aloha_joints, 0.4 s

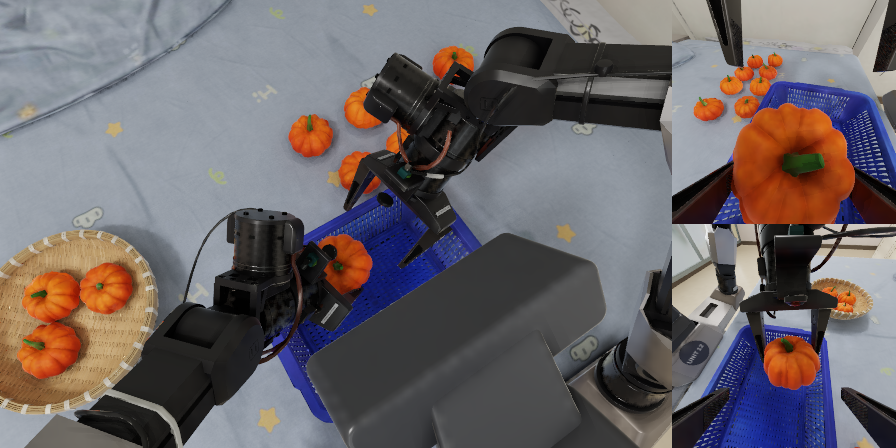R joints 30 100 -95 56 23 -68, 309 -103 236, -8 55 -83, 99 14 0, 94. L joints -48 109 -82 16 -6 33, 308 -37 178, 13 -62 -78, -98 -22 2, 74. Camera 176 46 747, 31 -20 -93, -54 -84 0
[-0.845, 1.903, -1.432, 0.285, -0.110, 0.580, 0.78, 0.516, 1.753, -1.663, 0.969, 0.409, -1.191, 1.00]

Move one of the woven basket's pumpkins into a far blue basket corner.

[-0.871, 1.928, -1.471, 0.300, -0.116, 0.610, 0.36, 0.519, 1.754, -1.662, 0.967, 0.408, -1.192, 1.00]
